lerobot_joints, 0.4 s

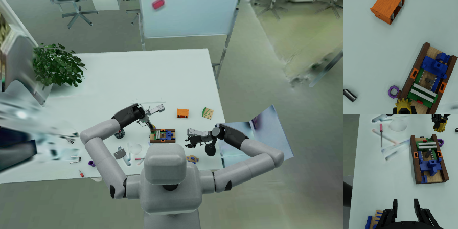R joints 93 74 -123 -113 50 7 35, 332 -133 119, 9 69 -71, 99 -13 0, 31. L joints -95 34 115 -84 -69 48 -27, 485 110 100, 10 -23 -97, -91 -41 1, 28. Camera -170 4 1345, 51 -3 -86, -6 -100 0
{"right_j1.pos": 92.9, "right_j2.pos": 74.3, "right_j3.pos": -123.3, "right_j4.pos": -112.6, "right_j5.pos": 49.9, "right_j6.pos": 7.3, "right_j7.pos": 35.4, "right_grip.pos": 44, "left_j1.pos": -94.7, "left_j2.pos": 34.2, "left_j3.pos": 115.2, "left_j4.pos": -83.8, "left_j5.pos": -69.1, "left_j6.pos": 48.5, "left_j7.pos": -27.5, "left_grip.pos": 40}

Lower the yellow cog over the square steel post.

{"right_j1.pos": 92.9, "right_j2.pos": 74.3, "right_j3.pos": -123.3, "right_j4.pos": -112.6, "right_j5.pos": 49.9, "right_j6.pos": 7.2, "right_j7.pos": 35.3, "right_grip.pos": 46, "left_j1.pos": -97.9, "left_j2.pos": 27.7, "left_j3.pos": 118.7, "left_j4.pos": -86.5, "left_j5.pos": -60.5, "left_j6.pos": 40.8, "left_j7.pos": -37.2, "left_grip.pos": 0}
